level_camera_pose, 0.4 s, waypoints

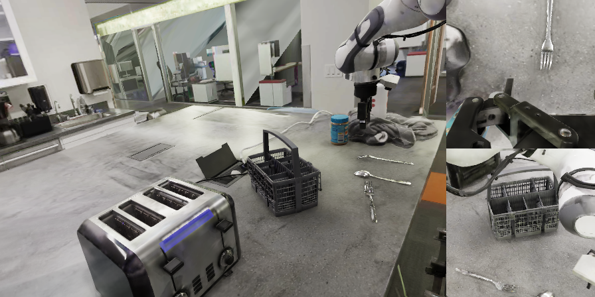R 495 368 1022, 4 100 -1, -56 1 -83, 88. Camera 504, -5 36 93, 99 13 0
R624592505504600499444501417088

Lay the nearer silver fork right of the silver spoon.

R624592503505600496444500417088
